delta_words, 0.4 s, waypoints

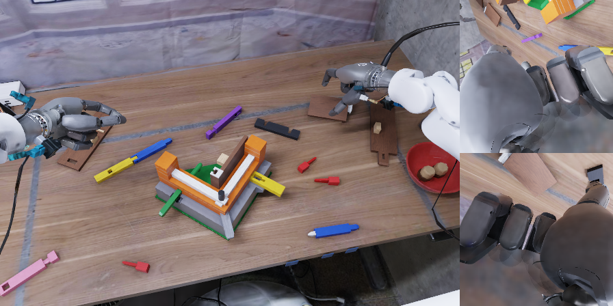R 277 732 674, -19 97 13, 5 14 -99, 82, tips -42 -112 249, -41 -212 250, -8 -135 151, 11 -139 143, 32 -146 135. L -226 578 480, 86 46 21, -48 59 66, 26, tips -21 149 240, -20 182 239, 0 141 147, 18 144 139, 35 150 128. Camera 883, 0 83 56, 100 0 0

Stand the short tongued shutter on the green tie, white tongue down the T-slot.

R right 78 down 56 away 55 cw 16 tipleft 2 open 3t500500500i500500500m500500500 L right 0 open 3t500500500i500500500r500500500
